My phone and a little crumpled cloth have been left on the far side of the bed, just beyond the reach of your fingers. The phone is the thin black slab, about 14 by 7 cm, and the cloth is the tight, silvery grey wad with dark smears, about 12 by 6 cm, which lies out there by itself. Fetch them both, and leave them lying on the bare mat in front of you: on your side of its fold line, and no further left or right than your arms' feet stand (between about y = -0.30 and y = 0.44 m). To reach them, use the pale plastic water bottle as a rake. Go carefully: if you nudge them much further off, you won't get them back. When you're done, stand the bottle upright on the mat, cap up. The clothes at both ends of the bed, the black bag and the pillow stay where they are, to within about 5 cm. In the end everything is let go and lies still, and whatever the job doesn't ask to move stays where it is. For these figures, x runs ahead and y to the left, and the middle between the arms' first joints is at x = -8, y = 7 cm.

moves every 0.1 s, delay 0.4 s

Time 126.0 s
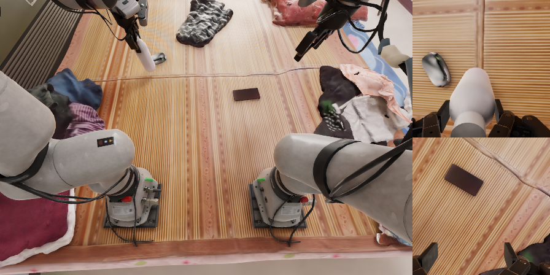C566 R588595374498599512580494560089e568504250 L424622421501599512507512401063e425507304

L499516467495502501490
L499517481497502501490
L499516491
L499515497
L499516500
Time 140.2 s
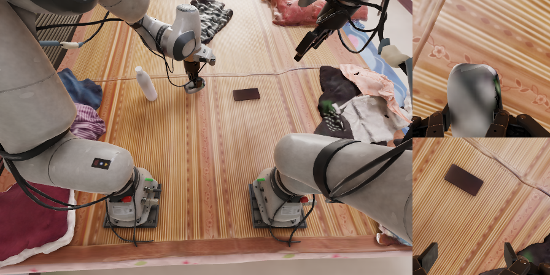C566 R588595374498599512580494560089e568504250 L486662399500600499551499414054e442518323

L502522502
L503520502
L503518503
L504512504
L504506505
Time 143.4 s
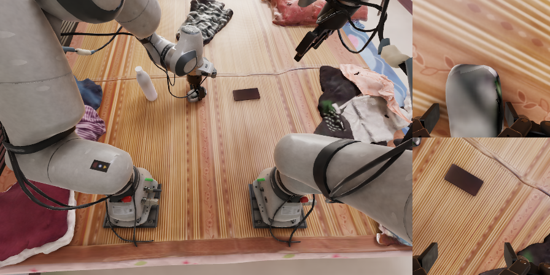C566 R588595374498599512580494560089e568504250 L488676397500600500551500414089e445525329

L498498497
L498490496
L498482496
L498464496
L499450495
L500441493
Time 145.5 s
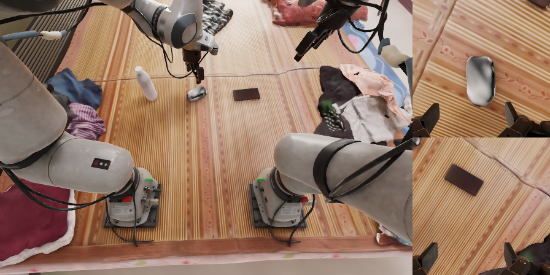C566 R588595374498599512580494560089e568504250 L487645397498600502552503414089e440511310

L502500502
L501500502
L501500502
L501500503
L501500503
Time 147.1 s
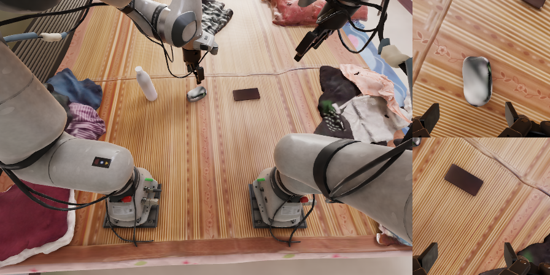C566 R588595374498599512580494560089e568504250 L488645396500600499551499414089e440511311

hold
hold
hold
hold
hold
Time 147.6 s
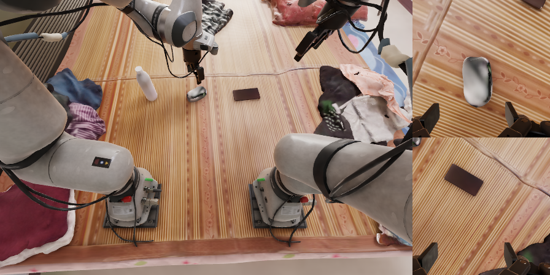C566 R588595374498599512580494560089e568504250 L488645396500600499551499414089e440511311

done
